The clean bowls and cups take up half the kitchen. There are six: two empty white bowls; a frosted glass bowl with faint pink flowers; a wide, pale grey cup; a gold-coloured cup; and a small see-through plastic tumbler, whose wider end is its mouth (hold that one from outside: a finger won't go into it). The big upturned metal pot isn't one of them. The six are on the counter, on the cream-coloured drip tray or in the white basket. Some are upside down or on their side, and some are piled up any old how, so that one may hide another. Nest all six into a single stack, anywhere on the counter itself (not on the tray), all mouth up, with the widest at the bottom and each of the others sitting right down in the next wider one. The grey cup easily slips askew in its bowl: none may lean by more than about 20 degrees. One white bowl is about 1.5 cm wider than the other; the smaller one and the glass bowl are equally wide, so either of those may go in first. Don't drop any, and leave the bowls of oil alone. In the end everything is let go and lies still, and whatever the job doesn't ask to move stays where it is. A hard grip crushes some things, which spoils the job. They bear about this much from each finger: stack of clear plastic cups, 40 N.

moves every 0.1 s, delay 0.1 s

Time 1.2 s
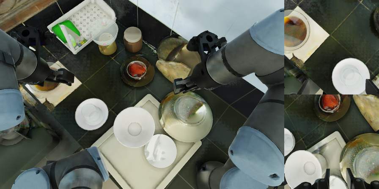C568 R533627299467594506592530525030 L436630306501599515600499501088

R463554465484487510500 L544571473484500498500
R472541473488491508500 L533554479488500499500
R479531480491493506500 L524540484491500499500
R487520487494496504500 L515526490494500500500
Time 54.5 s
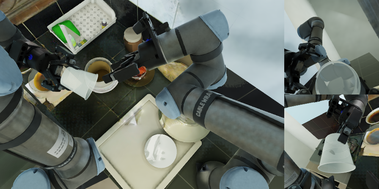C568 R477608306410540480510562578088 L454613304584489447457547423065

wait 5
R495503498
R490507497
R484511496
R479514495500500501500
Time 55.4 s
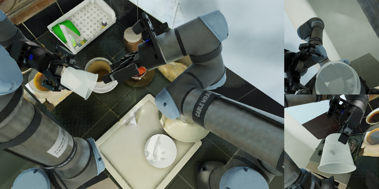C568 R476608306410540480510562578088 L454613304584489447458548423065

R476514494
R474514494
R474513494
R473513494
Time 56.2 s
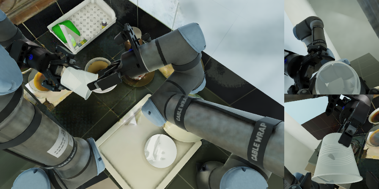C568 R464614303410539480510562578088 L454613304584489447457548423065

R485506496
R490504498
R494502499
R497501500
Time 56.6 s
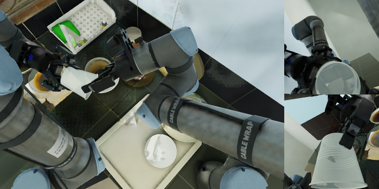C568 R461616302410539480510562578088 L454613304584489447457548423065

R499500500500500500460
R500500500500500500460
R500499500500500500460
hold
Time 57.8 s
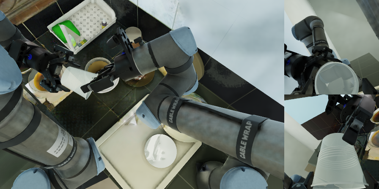C568 R460616302410539480510562578080 L453613304584489447458548423079

R499502503497502497490 L458501508
R499503506494503493490 L460497492
R498506514486507484490 L468493474
R498508521478510476490 L476490462
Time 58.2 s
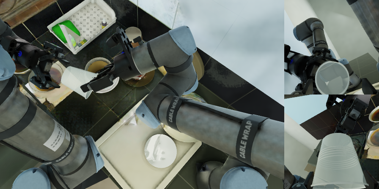C568 R460617303411541480512563576080 L444613307584489447458548423079

R498510528471514468490 L484490462
R498512532466516463490 L490491466
R499513534464517459490 L494494477
R500513535462518458490 L497497486
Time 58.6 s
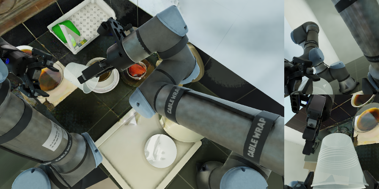C568 R459619310420556478535573559080 L439611298584489447458548423079

R500514536462518456490 L498499493
R500513536461519456490 L499500497
R500513536461519456490
R500513536461519456490
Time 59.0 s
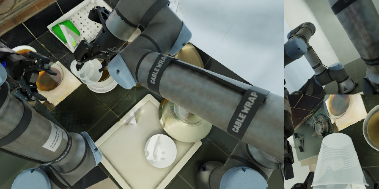C568 R459623319440573467568568528080 L438610295584489447458548423079

R500512535461519456490
R499512535461518456490
R499512534462518458490
R499512533464517459490
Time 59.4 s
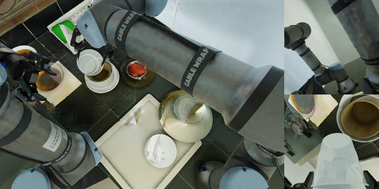C568 R458626328461578450590542496080 L438610295584489447458548423079

R499519527470514467490
R499527521476511474490
R500529513484507483490
R500528508490504489490
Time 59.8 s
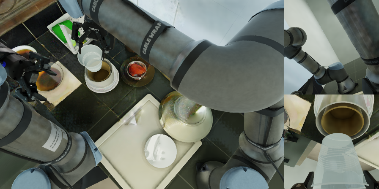C568 R458630335476571434597511477080 L438610295584489447458548423079

R500520504495502494490
R500513502498501497490
R500507501
R500504500
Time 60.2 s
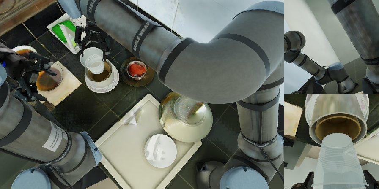C568 R458636336479568430597503474080 L438610295584489447458548423079

R500502500
hold
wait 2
R501510497
R501519495502500500490
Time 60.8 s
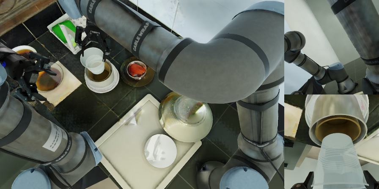C568 R458636336479569430597503474080 L438610295584489447458548423079

R501535496
R500547498
R499549499
R499548501
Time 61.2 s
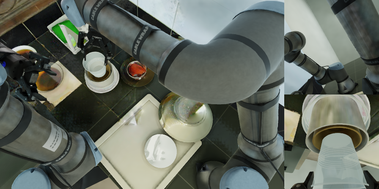C568 R458643336479569431597503474080 L438610295584489447458548423079

R499541501
R499533501
R499522501500500500514
R500514500500500500508
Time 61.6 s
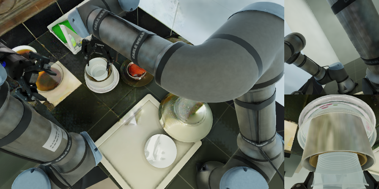C568 R458653336479570432597504474080 L438610295584489447458548423079

R500508500500500500508
R500504500500500500508
R500502500500500500505
hold
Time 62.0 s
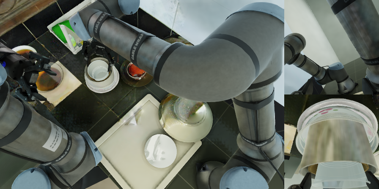C568 R458656336479570432597504474088 L438610295584489447458548423079

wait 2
R502494506
R504487513
R508468525
R511451536
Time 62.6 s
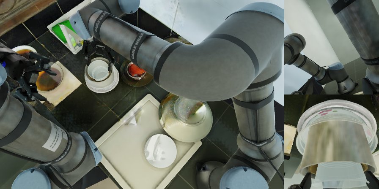C568 R458655337479570431597503474088 L438610295584489447458548423079

R511442537
R510438534
R508447526
R506457519
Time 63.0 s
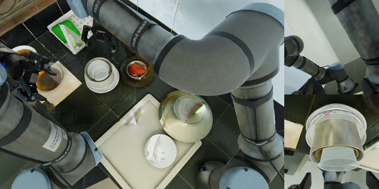C568 R461643346479570431597503474088 L438610295584489447458548423079

R504472511
R502483507
R501491503
R501495502
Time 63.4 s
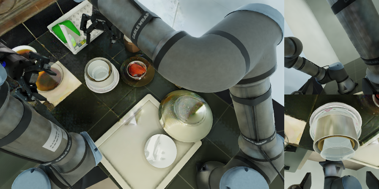C568 R462635349479570431597503474088 L438610295584489447458548423079

R500497501
hold
hold
hold
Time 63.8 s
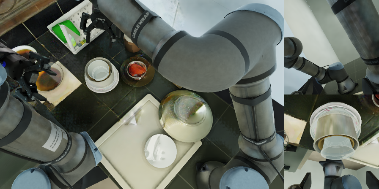C568 R462634349479570431597503474088 L438610295584489447458548423079

hold
hold
hold
hold
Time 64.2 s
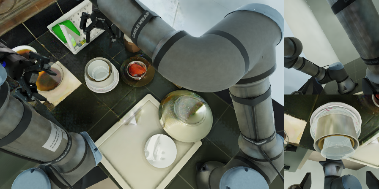C568 R462634349479570432597504474088 L438610295584489447458548423079

hold
hold
hold
hold
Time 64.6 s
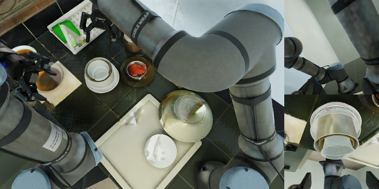C568 R462634349479570432597504474088 L438610295584489447458548423079

hold
hold
hold
hold
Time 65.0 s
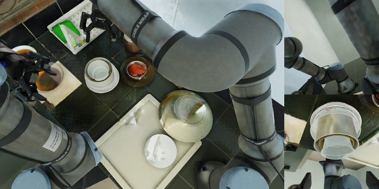C568 R462634349479570432597504474088 L438610295584489447458548423079

done
